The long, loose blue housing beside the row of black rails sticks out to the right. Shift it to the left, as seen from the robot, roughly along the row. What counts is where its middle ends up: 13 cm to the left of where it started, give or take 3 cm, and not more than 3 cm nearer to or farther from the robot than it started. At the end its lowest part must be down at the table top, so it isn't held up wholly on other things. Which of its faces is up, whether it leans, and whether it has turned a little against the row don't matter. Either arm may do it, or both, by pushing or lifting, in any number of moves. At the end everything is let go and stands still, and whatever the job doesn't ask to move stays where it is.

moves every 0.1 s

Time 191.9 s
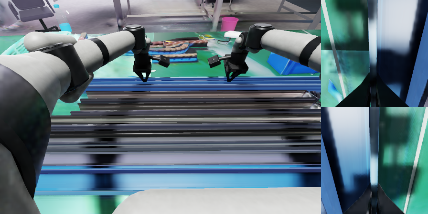C546 R573607391501600506503494600005e584536300 L480607394501600506497506400005e454536306

R486499501 L486499501
R475499502 L475500501
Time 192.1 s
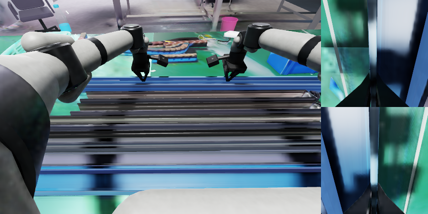C546 R570606391501600506503494600005e583536300 L477606394501600507496507400005e453536305

R468500503 L468501501
R464501502 L463502500
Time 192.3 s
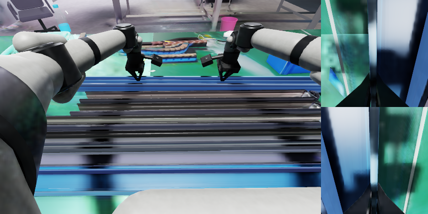C546 R563606392501600506504494600005e580536301 L471606395501600507496507400005e450535305

R462501502 L462503499
R463502501 L463504498
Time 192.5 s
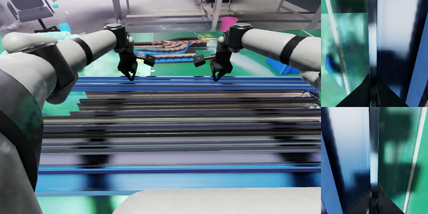C546 R556606392500600506504494600005e577536303 L463606395501600507496507400005e448535304

R468502500 L468504498
R476502500 L477504497
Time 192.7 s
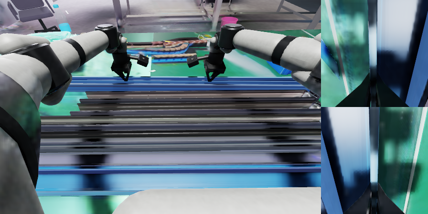C546 R551607392500600506504494600005e575537304 L458606395501600507496507400005e446535303

R481504500 L482506497
R484505500 L484508497
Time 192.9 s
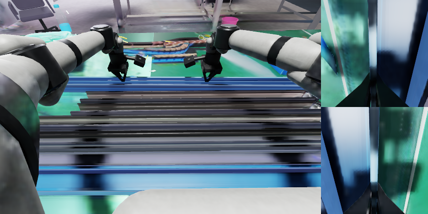C546 R548607392500600506503494600005e573537304 L455606395501600507496507400005e445535303

R486507500 L486509497
R490506500 L489508498
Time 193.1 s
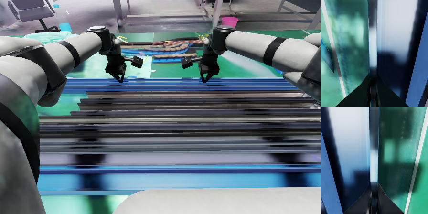C546 R545608391501600506503494600005e572538305 L452608394501600506497506400005e445536302

R493507500 L493508499
R494507500 L495509499
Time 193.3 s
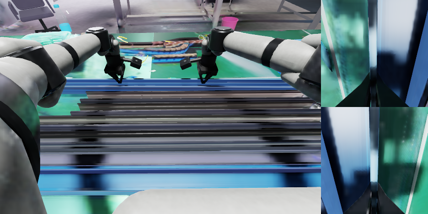C546 R544609391501600505503494600005e572538305 L452608394501600506496506400005e445536302

R496508501 L496510499
R496508501 L495509499
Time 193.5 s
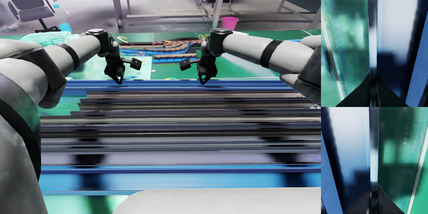C546 R544610391501600505503495600005e571539305 L451610394501600506497506400005e444537302

R496507501 L496509500
R498507501 L498508500
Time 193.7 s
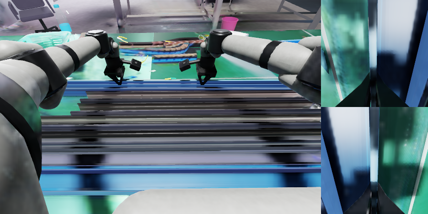C546 R544610391501600506503494600005e571539305 L451610394501600506496506400005e445537303

R498508501 L498508499
R498507501500500500538 L498507499500499500538
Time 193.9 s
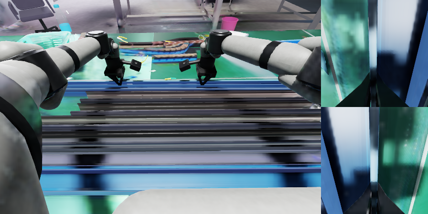C546 R544611391501600506504494600009e571539305 L451611394501600506496506400009e445537303

R498507501500500500538 L498506499500499500538
R498507499500499500528 L499507499500499499528
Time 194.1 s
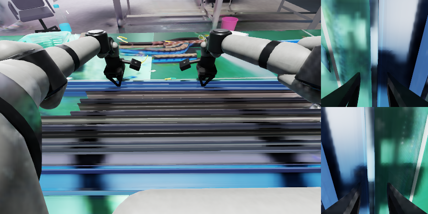C546 R544610392501600506504494600037e571539305 L450610395501600507497507400037e445537303

R496508498500499500508 L500509498499499499508
R497508498 L499509497
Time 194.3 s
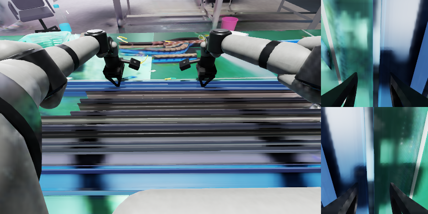C546 R544610392501600507504493600041e571539305 L449610395501600507497507400041e445537303

R497508498 L501510496
R497507498 L502508497
